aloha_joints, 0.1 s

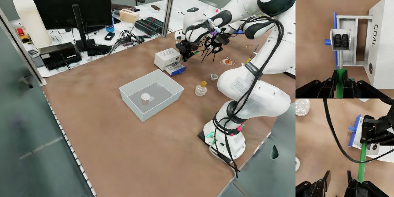R joints 63 39 -5 -87 -4 147 -42, 420 155 175, 26 29 -92, 91 23 33, 37. L joints -77 29 53 -122 -45 134 -81, 506 269 110, -2 -12 -99, 100 -5 -1, 16. Camera -57 1133 788, 48 -45 -76, -62 -78 7
[-1.344, 0.510, 0.919, -2.134, -0.781, 2.332, -1.420, 0.18, 1.093, 0.678, -0.081, -1.522, -0.077, 2.569, -0.738, 0.42]

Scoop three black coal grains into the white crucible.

[-1.338, 0.501, 0.915, -2.137, -0.782, 2.331, -1.418, 0.00, 1.093, 0.678, -0.081, -1.522, -0.077, 2.569, -0.738, 0.42]
